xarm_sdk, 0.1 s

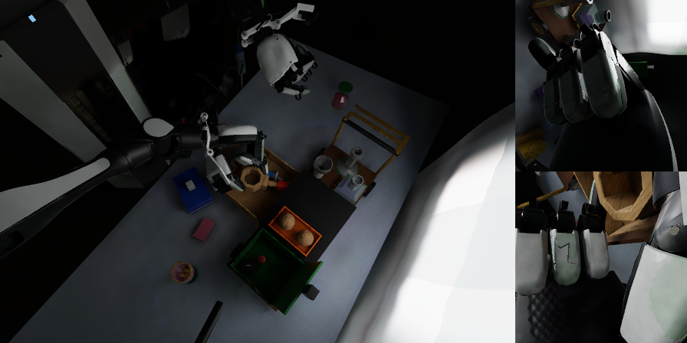R 402 87 101, 35 -9 -93, -29 -96 -1, 52, tips 39 106 69, 39 29 76, 23 74 8, 39 72 -5, 53 72 -17. L 350 352 178, 22 25 -94, 77 -64 0, 44, tips 29 -107 73, 30 -37 76, 20 -74 9, 32 -73 -5, 47 -73 -20. Camera 578 -108 717, -26 32 -91, 77 63 0
right.set_servo_cartesian([402.3, 86.8, 101.2, -179.3, -21.5, -17.1])
right.set_gripper_position(468)
right.move_thumb(38.6, 106.4, 69.3)
right.move_index(39.5, 29.4, 75.6)
right.move_middle(23.4, 73.7, 8.3)
right.move_ring(38.7, 71.8, -4.9)
right.move_little(52.7, 72.4, -16.7)
left.set_servo_cartesian([349.6, 352.1, 178.2, 179.8, -19.5, 50.0])
left.set_gripper_position(398)
left.move_thumb(29.1, -107.2, 73.2)
left.move_index(30.3, -37.2, 76.3)
left.move_middle(19.5, -73.8, 8.9)
left.move_ring(32.0, -72.8, -4.8)
left.move_little(47.3, -72.7, -20.0)

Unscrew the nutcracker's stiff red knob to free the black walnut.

right.set_servo_cartesian([402.2, 87.1, 101.3, -179.3, -21.5, -17.0])
right.set_gripper_position(109)
right.move_thumb(38.6, 106.6, 69.2)
left.set_servo_cartesian([349.6, 352.0, 178.2, 179.8, -19.5, 50.0])
left.set_gripper_position(451)
left.move_thumb(29.1, -107.0, 73.1)
left.move_index(30.4, -38.0, 76.1)
